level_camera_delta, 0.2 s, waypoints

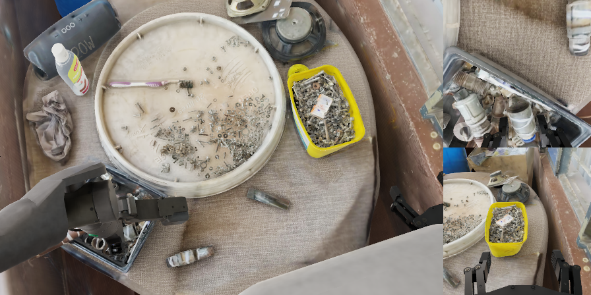R 302 693 179, -27 31 91, 96 0 29, 72. L -187 878 136, 0 100 0, 20 0 -98, 34. Camera 915, 0 94 33, 100 0 0

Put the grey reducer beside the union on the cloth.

R500500500500500500500 L502502500500501500496
